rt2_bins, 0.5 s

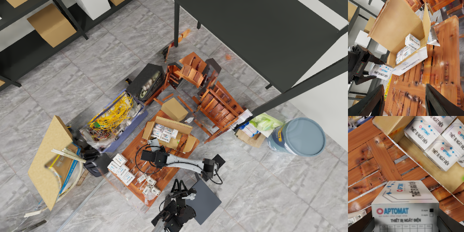R 351 -17 167, 30 -4 -95, -33 -94 -6, 50. L 120 2 197, 74 -60 -31, -56 -30 -77, 50. Camera 252 -73 1255, 18 -17 -97, -68 -73 0

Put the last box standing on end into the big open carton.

0 113 82 127 133 133 59 162 128 128 128 128 128 128 125
